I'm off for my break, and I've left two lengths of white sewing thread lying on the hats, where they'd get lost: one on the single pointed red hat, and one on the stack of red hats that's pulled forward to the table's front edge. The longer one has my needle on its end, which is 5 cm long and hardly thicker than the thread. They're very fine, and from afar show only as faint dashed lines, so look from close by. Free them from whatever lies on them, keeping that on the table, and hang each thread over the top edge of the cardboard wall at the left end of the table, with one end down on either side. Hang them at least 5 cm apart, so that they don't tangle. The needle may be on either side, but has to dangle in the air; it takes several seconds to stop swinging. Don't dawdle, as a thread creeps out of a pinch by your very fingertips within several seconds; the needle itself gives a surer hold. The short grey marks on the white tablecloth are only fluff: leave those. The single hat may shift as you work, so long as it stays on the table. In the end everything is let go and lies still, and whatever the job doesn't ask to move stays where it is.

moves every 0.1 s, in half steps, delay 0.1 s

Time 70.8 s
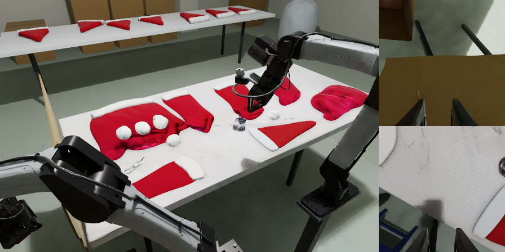C535 R553612432469594517550501587024 L404643345509586550432469567025

L498450499486504518500
L497420497477508529500
L494372493465510546500
L494334498458514558500
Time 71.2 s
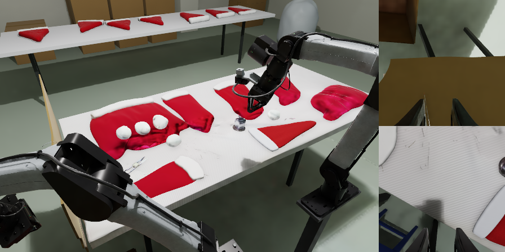C535 R553612432469594517550501587024 L404640344506589545434470569025

L494314498451516564500
L489312491447516569500
L499324493446514570500
L514336497444514570500
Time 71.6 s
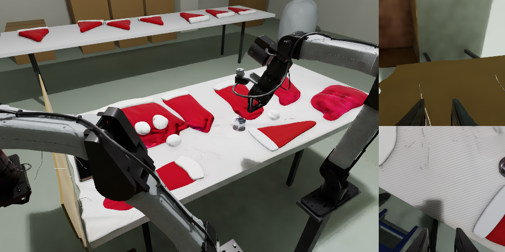C535 R553612432469594517550501587024 L404616346484595526450469581025

L538360514460518553500
L563390525474520530500
L567430526485518515500
L556446531491516516500
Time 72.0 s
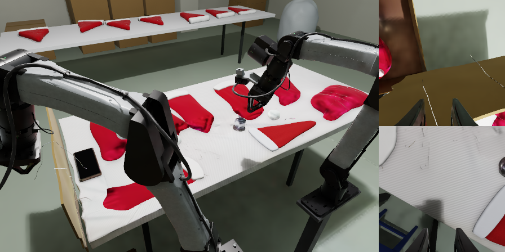C535 R553612432469594517550501587024 L411598351467593514466474590025

L544452523496512515500
L536460513496508514500
L521468502497504512500
L512474498495502511500
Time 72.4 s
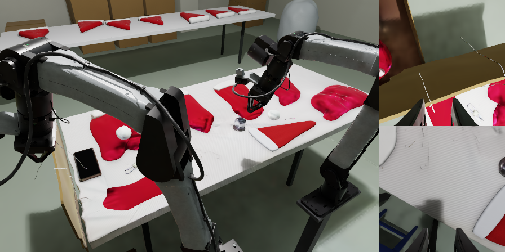C535 R553612432469594517550501587024 L417595355465593515472474593025

L508474497495502511500
L508474497495502511500
L508474497497500512500
L508472497497502512500
L506474496498500510500
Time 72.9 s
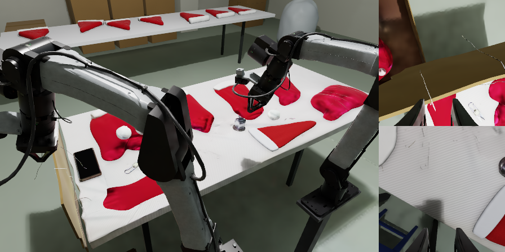C535 R553612432469594517550501587024 L418594355465592515473475593025

L502482496497500507500
L498492499
L497496501
L497496501
